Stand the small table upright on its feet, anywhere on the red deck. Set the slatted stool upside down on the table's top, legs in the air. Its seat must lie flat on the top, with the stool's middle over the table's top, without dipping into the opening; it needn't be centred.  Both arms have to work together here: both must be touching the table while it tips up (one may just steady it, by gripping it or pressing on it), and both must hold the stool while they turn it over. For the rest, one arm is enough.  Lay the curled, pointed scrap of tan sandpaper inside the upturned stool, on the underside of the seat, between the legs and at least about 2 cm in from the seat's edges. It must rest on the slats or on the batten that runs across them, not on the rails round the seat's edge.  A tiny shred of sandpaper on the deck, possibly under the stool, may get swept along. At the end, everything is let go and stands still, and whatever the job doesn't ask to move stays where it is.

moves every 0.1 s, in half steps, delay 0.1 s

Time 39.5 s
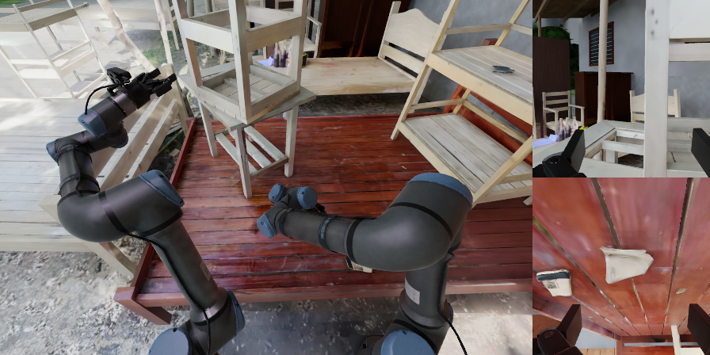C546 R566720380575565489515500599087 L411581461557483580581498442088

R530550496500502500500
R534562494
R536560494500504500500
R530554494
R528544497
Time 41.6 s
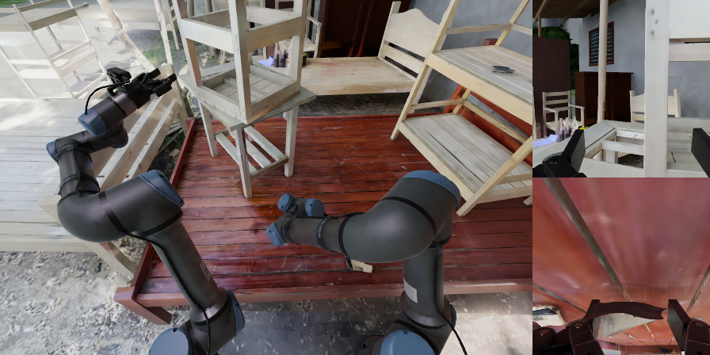C546 R573734379574565487518500598059 L411581461557483580581498442088

R429394517498498502490
R410380523497496504490
R406360539486480516490
R417354548477468525490
R438344556468450536490
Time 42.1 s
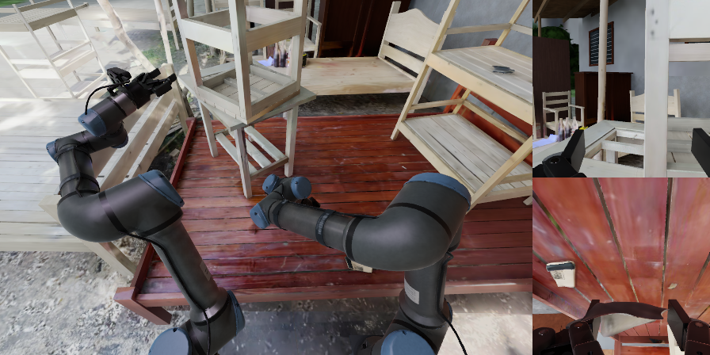C546 R557709384572569488511506599059 L411581461557483580581498442088

R451340558469444540490
R467336558471436542490
R469336560477434543490
R472338556485432542490
R472336556489430544490
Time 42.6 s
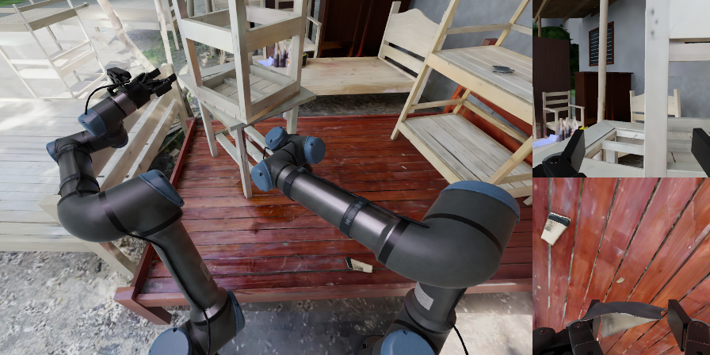C546 R546673398550587500461523589059 L411581461557483580581498442088

R476338551497430541490
R478338551501428540490
R479342547510428537490
R481340547514426537490
R483344542522426532490
